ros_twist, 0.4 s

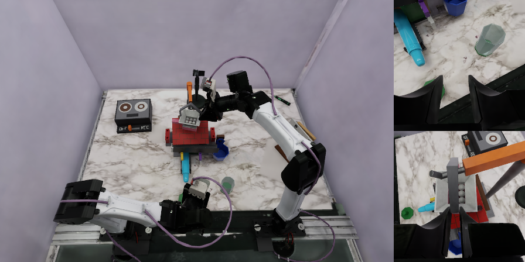R 371 5 278, 16 88 -45, 97 -21 -6, 12. L 113 14 106, 81 -40 -44, -43 -90 3, 42. Camera -158 45 954, 56 -2 -83, -2 -100 2

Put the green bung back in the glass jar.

right_twist: {linear: {x: 0.001, y: 0.001, z: 0.001}, angular: {x: 0.00, y: 0.00, z: 0.00}}
right_gripper: {position: 0.000}
left_twist: {linear: {x: -0.045, y: 0.044, z: -0.031}, angular: {x: -0.19, y: 0.15, z: 0.29}}
left_gripper: {position: 0.041}
